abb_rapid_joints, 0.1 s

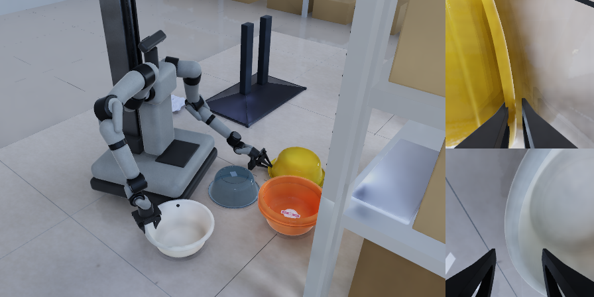R joints -56 86 -101 -86 -55 -26 -9, 163 -460 149, 1 4 -100, 64 77 4, 44. L joints 10 30 -13 -82 -64 3 -1, 482 270 25, 85 -4 -53, -53 2 -85, 11. Camera 830 -1457 1333, -28 78 -56, 94 34 0
T_ROB_R: MoveAbsJ [-56.0,85.5,-101.1,-86.3,-55.2,-25.8,-9.2], vmax, fine, tool0;
T_ROB_R: g_MoveTo 44.4;
T_ROB_L: MoveAbsJ [10.3,30.2,-12.5,-82.2,-64.4,3.3,-1.1], vmax, fine, tool0;
T_ROB_L: g_MoveTo 11.0;

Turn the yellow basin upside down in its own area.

T_ROB_R: g_MoveTo 45.3;
T_ROB_L: MoveAbsJ [10.3,30.1,-12.5,-82.4,-64.5,3.4,-1.0], vmax, fine, tool0;
T_ROB_L: g_MoveTo 26.6;
